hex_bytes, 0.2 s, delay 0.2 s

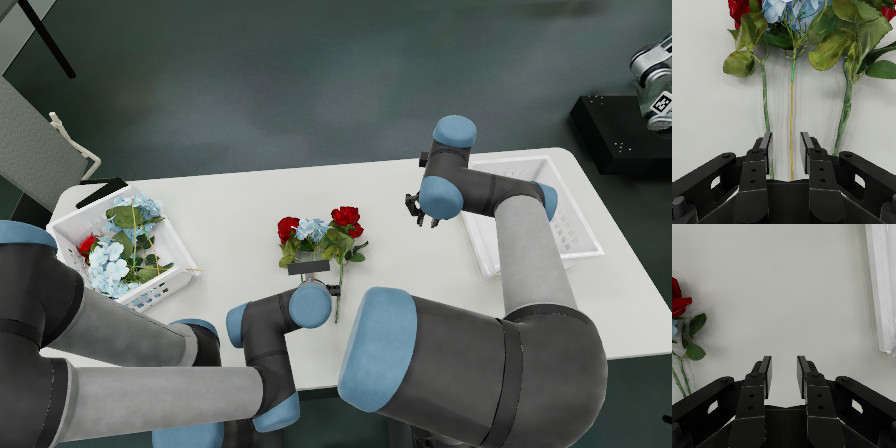R 214 771 539, 0 100 0, 99 0 -16, 24. L -76 880 401, -7 86 50, 99 1 13, 26. Camera 976, -2 82 57, 100 2 0

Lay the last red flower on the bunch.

800800800800800800B877FD5B46CA7FC7107FDB27
